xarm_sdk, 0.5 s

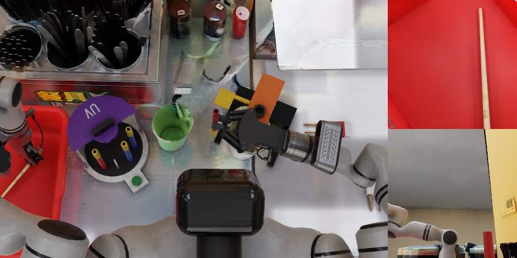R 276 -12 281, 22 94 25, 97 -23 -1, 11. L 270 426 34, -13 9 -99, 60 80 0, 3. Camera -62 38 1220, 33 0 -95, -1 -100 0
right.set_servo_cartesian([276.4, -12.3, 281.3, -1.7, -75.4, -101.3])
right.set_gripper_position(140)
left.set_servo_cartesian([270.4, 426.4, 34.1, -179.9, -9.2, 143.3])
left.set_gripper_position(45)

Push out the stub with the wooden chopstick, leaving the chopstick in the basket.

right.set_servo_cartesian([276.6, -12.3, 281.3, -1.8, -75.5, -101.2])
right.set_gripper_position(0)
left.set_servo_cartesian([270.4, 425.8, 32.9, -180.1, -9.4, 143.4])
left.set_gripper_position(231)
